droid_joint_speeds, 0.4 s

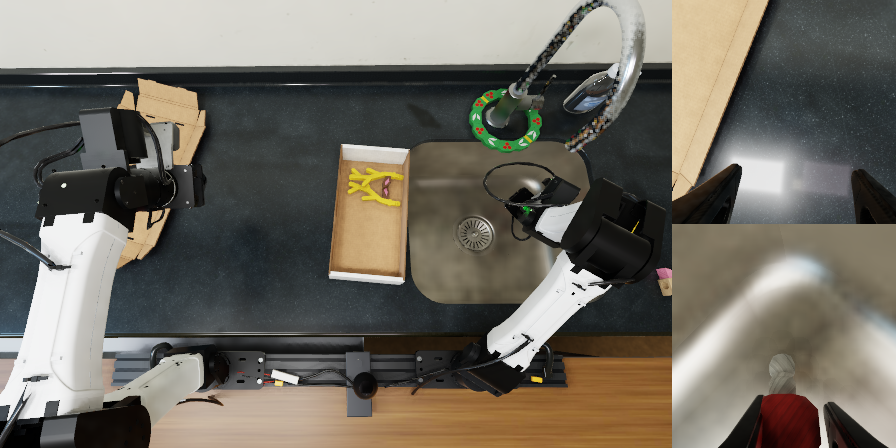R joints -32 139 60 24 -4 15, 396 -487 -135, 51 -24 -82, -66 -72 -20, 30. L joints 5 79 72 -58 2 4, 326 273 192, 42 0 -91, 0 -100 0, 61. Camera 90 1 780, 26 1 -96, 0 -100 -1

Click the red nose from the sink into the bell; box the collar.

[-0.05, -0.30, 0.31, -0.93, -0.10, 0.54, 0.76, 0.00, 0.00, 0.00, 0.00, 0.00, 0.00, 0.37]
